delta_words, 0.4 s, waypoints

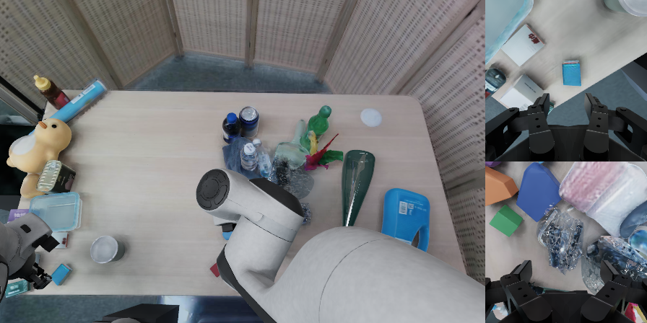R 95 746 149, 41 91 7, -18 0 98, 85. L -480 754 0, -15 97 -19, 80 0 -60, 45. Camera 854, 2 93 36, 100 -2 0

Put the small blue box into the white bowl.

R up 1 tipaway 0 L right 4 down 2 near 5 cw 1 tipright 1 open 1
